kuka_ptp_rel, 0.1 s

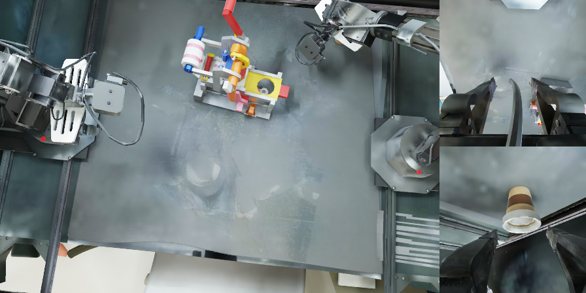R joints -42 11 23 -34 64 -66, 318 -279 75, 34 -38 -86, 74 68 -1, 58. L joints -13 -39 30 4 86 -15, -31 281 247, 1 -23 -97, 100 1 1, 47. Camera -196 22 919, 19 1 -98, 9 -100 1

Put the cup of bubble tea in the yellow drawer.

R: PTP_REL {A1 -0.04, A2 0.02, A3 0.03, A4 -0.04, A5 -0.08, A6 0.01}
R: GRIP(58.6)
L: GRIP(47.7)
